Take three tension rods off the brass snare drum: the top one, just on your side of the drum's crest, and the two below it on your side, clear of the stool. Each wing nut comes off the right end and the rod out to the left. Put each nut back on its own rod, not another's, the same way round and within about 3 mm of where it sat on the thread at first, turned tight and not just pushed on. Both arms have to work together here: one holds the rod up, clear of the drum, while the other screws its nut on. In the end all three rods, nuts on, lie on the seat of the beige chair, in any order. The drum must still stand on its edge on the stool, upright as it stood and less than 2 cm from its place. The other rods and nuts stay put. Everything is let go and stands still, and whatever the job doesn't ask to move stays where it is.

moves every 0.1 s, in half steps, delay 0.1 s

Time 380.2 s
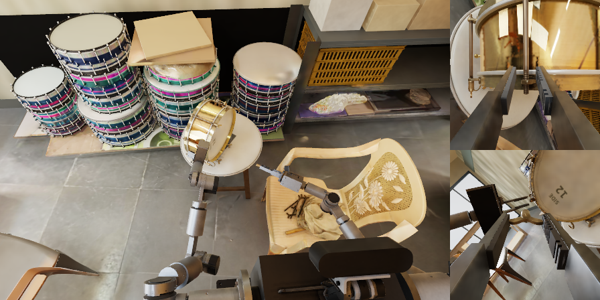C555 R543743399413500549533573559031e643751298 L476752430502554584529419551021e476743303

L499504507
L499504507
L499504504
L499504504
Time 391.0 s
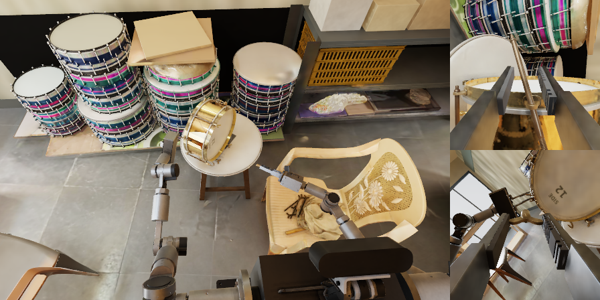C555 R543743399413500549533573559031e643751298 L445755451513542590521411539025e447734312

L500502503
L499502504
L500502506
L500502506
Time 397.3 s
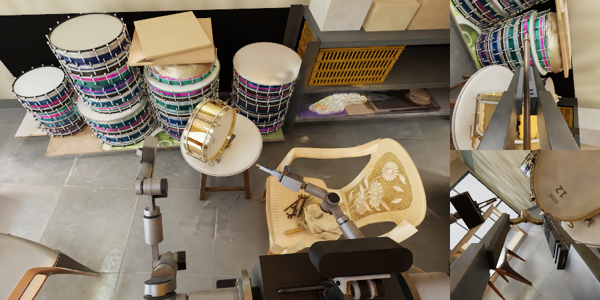C555 R543743399413500549533573559031e643751298 L427726422493538592521410539005e447743300

L530508499
L523506498
L523506498
L524506499
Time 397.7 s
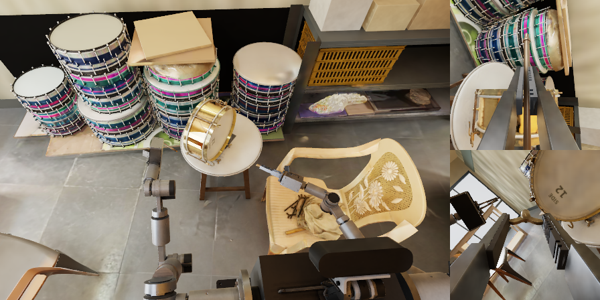C555 R543743399413500549533573559031e643751298 L433727422492538592521410539005e452744299

L527506499
L527506499
L528506500502498501495
L528506500
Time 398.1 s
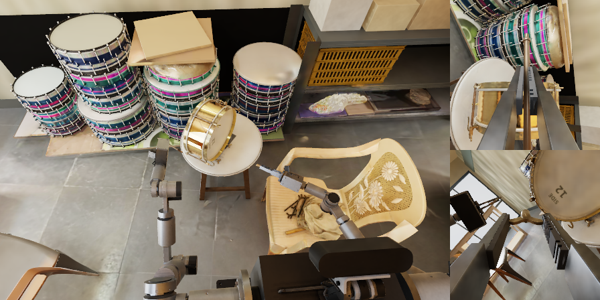C555 R543743399413500549533573559031e643751298 L438728422492538592522410539005e457745298

L528506498
L523504498
L523506498
L525506498
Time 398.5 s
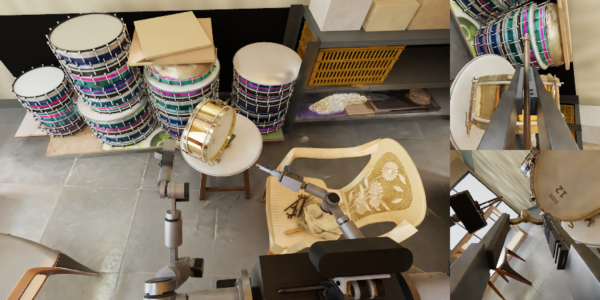C555 R543743399413500549533573559031e643751298 L444729421491537592522410538005e462746297

L528506500
L528506500500498500495
L527506499
L527506499
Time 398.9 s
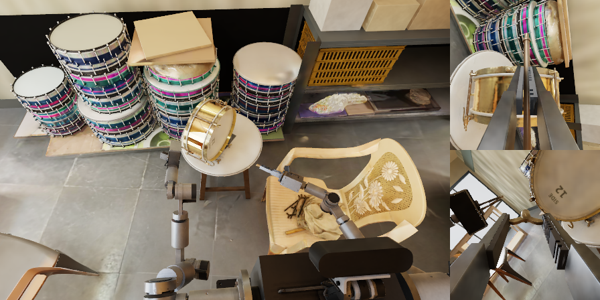C555 R543743399413500549533573559031e643751298 L449730421491537592521410538005e467747296

L527506499
L524506499
L521506500502498501495
L518504500
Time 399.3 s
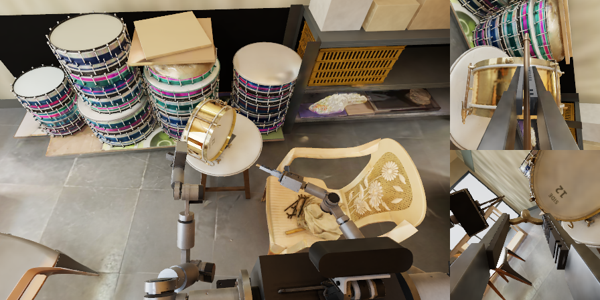C555 R543743399413500549533573559031e643751298 L454731421490537592521410538005e472747295

L518504500
L517504499
L514504499
L513504500
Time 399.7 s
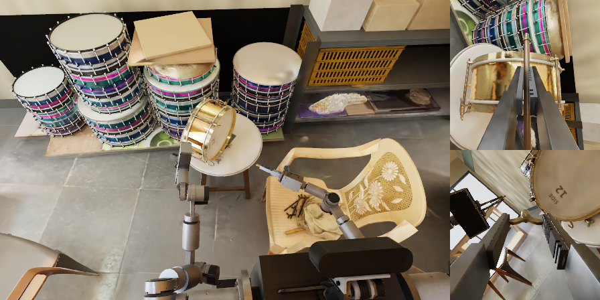C555 R543743399413500549533573559031e643751298 L458732421489536593522410538005e476748294

L513502500
L511502499
L510502498
L508502499
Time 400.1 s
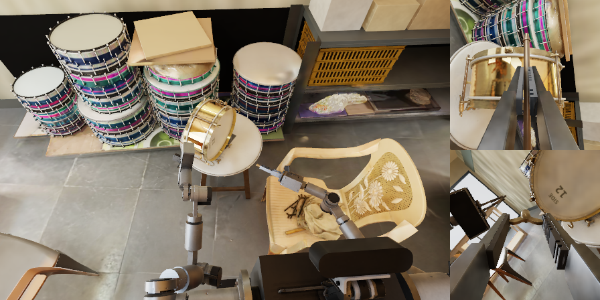C555 R543743399413500549533573559031e643751298 L461733421489536592522410538005e478748293

L507502501
L507502501
L507502501
L507502501
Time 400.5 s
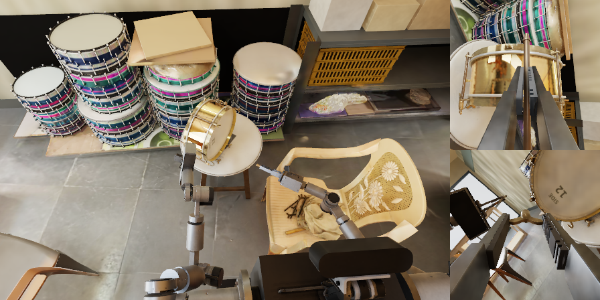C555 R543743399413500549533573559031e643751298 L462733421489536593522410538005e479748293

L506502500
L504500498
L504500498
L506502500499498502495
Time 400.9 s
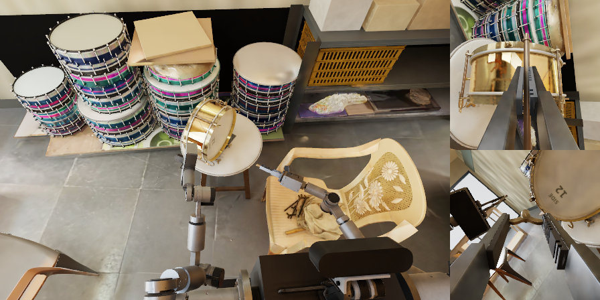C555 R543743399413500549533573559031e643751298 L463734421489537592522410538005e480748293

L504502501
L506500500
L504500498
L504502501
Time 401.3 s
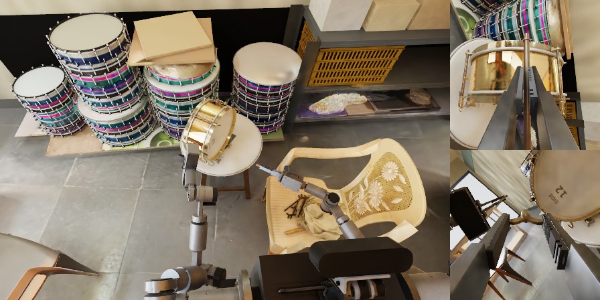C555 R543743399413500549533573559031e643751298 L464734421489537592522410538005e481747293

L504502501
L506500500
hold
hold
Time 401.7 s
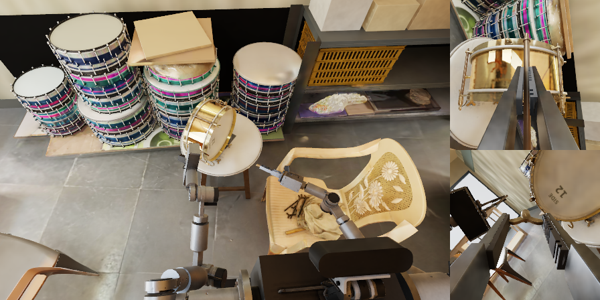C555 R543743399413500549533573559031e643751298 L465734421488537592522410539005e482747292

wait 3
L509504502e501500498
L530514505497500497495e502500501
L556524508494500498495e500498506
L577530508493500499495e501496508
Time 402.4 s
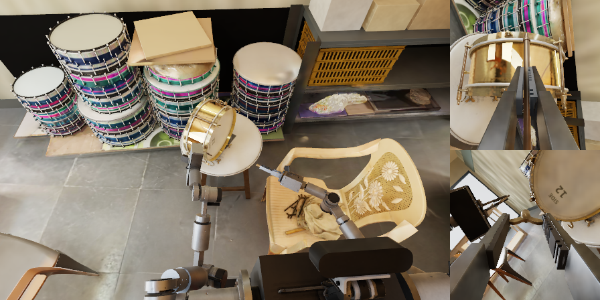C555 R543743399413500549533573559031e643751298 L470736422489538592520411540005e482747293

L591532507492498501495e504496511
L598530502495496503495e505494512
L599522497e505496510
L595514494503496505495e505496510
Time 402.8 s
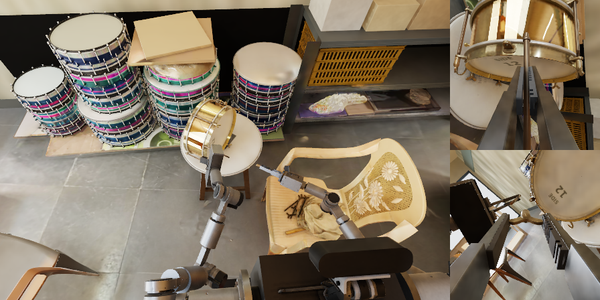C555 R543743399413500549533573559031e643751298 L490743422487543590520413544005e483746295

L586506489508496506495e505496510
L573500488510498506495e505496507
L553498490509498505495e505498504
L532498493506500502495e503498503
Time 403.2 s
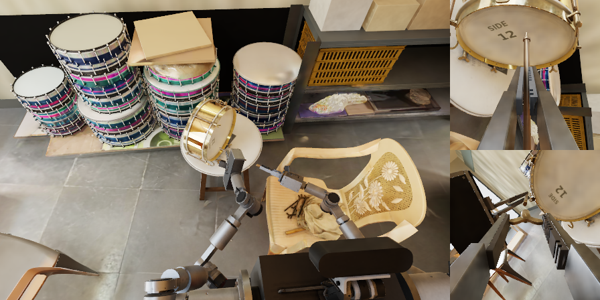C555 R543743399413500549533573559031e643751298 L507744420484537591521411540005e484745296

L513498498e502500501
hold
hold
hold
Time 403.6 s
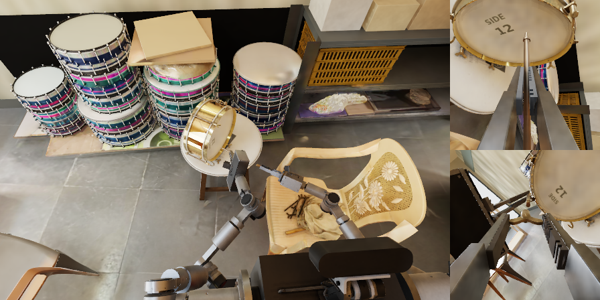C555 R543743399413500549533573559031e643751298 L510744420484536592522410539005e484745296

hold
R499500502
R496500502
R496500502
R495500503
R495502503
R496500502
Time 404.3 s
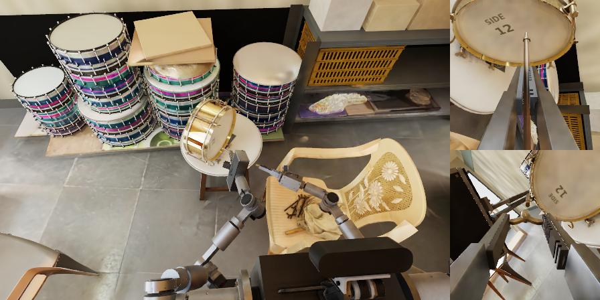C555 R542744399413500549533573559031e642751299 L510744420484536592522410539005e484745296

R496500502
R495500503
R495500503
R496500502
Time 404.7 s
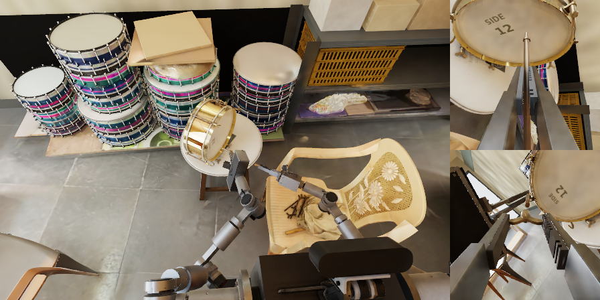C555 R542744400413500549533573559031e641751299 L510744420484536592522410539005e484745296

R496500502
R496500502
R495500503
R495500503
